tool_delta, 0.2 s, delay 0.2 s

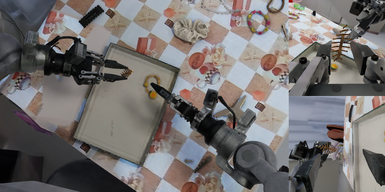R 32 970 208, -74 23 63, 29 96 -1, 68. L -53 962 247, 97 21 -10, -4 -27 -96, 29. Camera 1107, 0 98 19, 100 0 0

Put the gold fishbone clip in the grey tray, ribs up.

R496491492518501520501 L523519530499527490490
